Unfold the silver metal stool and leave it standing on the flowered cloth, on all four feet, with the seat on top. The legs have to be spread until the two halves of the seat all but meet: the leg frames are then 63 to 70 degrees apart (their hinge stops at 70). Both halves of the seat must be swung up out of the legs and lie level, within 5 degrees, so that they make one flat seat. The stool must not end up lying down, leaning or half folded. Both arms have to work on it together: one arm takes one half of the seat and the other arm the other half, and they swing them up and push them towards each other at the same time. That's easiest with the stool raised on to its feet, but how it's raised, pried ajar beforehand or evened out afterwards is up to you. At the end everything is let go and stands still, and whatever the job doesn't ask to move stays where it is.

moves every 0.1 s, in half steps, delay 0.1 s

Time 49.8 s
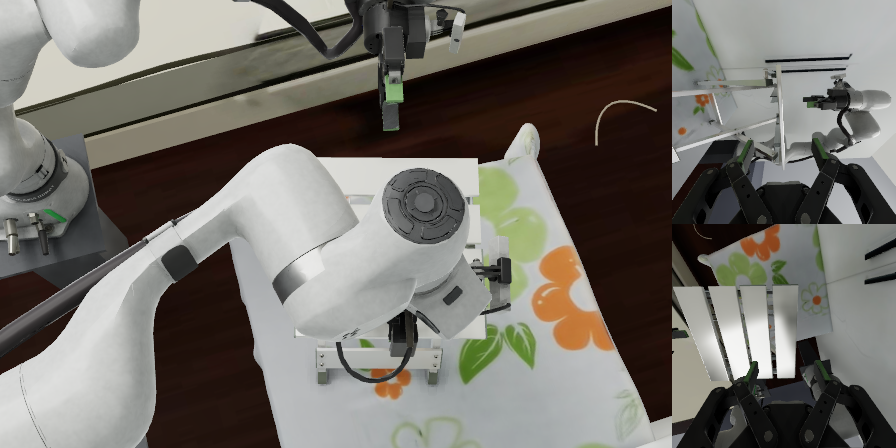C573 R520742300501600498498498400090e414692248 L523763369502501400498400499091e423715397

R503500492 L494508511499506504500
L494508504499506504500
L493506502499508504500
L493506502499508504500
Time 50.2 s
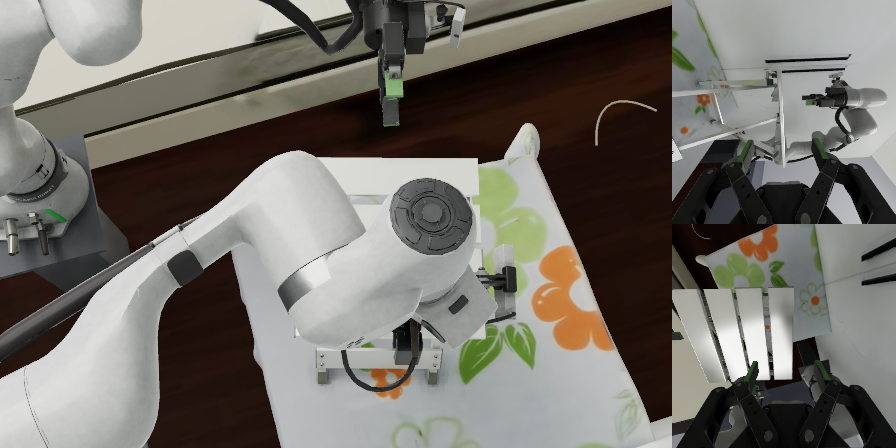C573 R521743298501600498498498400090e415692247 L524763370502501400498400499091e424715397

L493506502499506504500
L497506503501506504500
L499504504
hold
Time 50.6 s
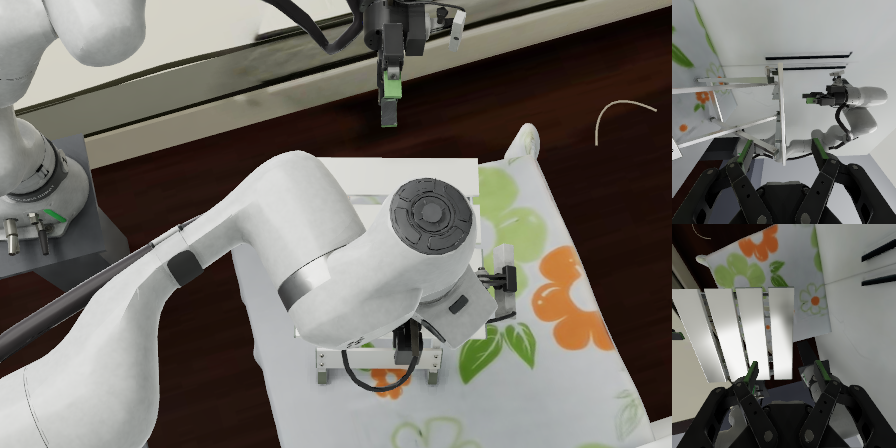C573 R521743298501600498499498400090e415692247 L523764370499501400499400499091e424716398

hold
hold
hold
hold
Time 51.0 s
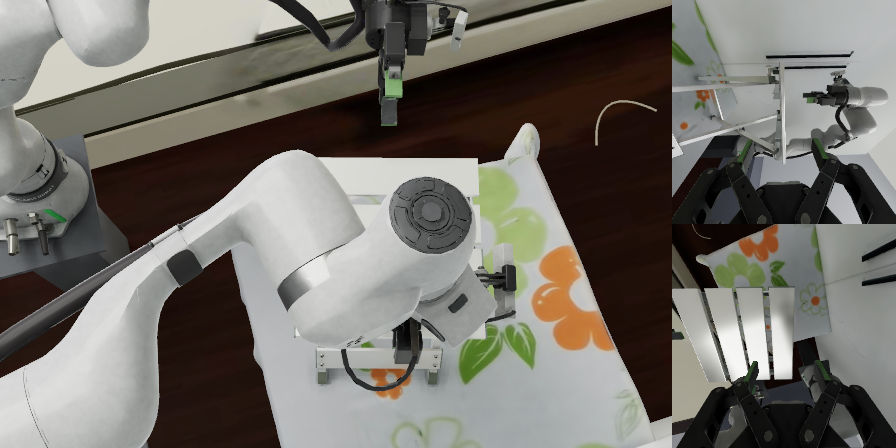C573 R521743298501600498499498400090e415692247 L523764371498501400500400499091e425717398

hold
hold
hold
hold
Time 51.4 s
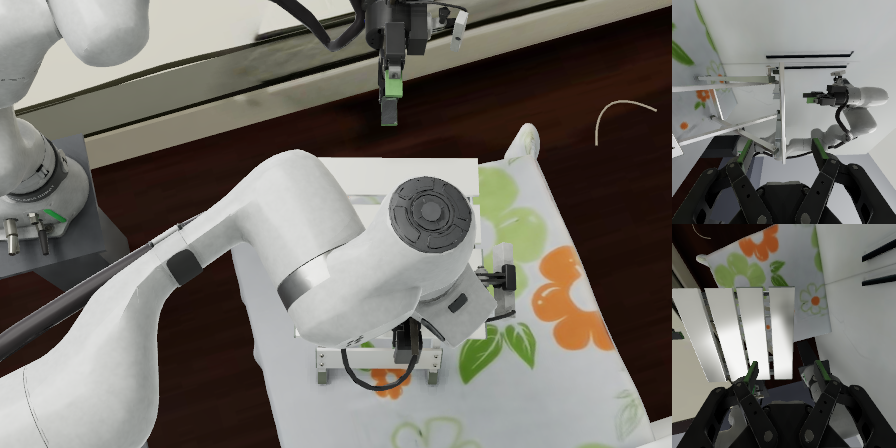C573 R521743298501600498499498400090e415692247 L523764371498501400500400499091e425717398

hold
hold
hold
hold
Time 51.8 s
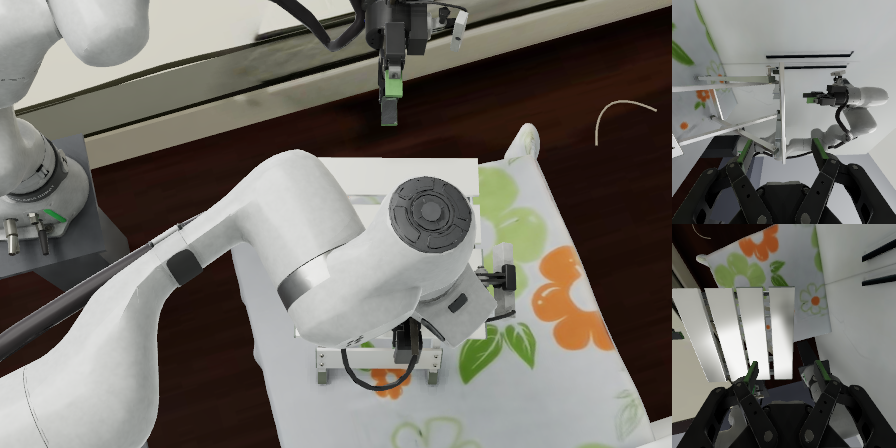C573 R521743298501600498499498400090e415692247 L523764371498501400500400499091e425717398

hold
hold
hold
hold
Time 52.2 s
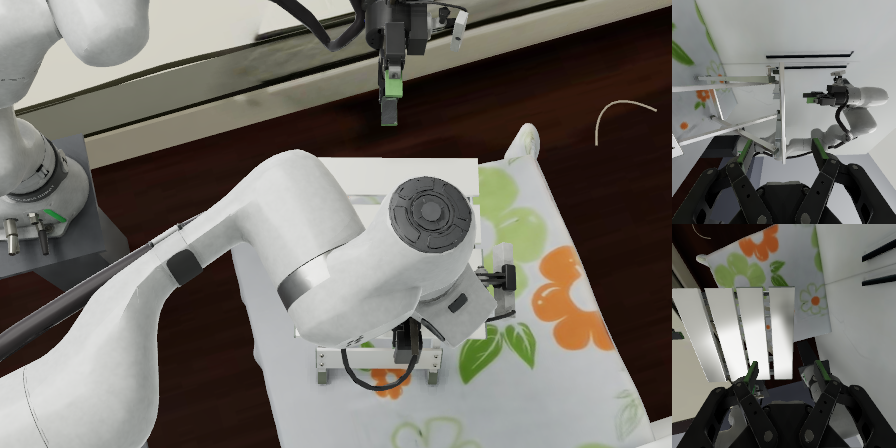C573 R521743298501600498499498400090e415692247 L523764371498501400500400499091e425717398

done
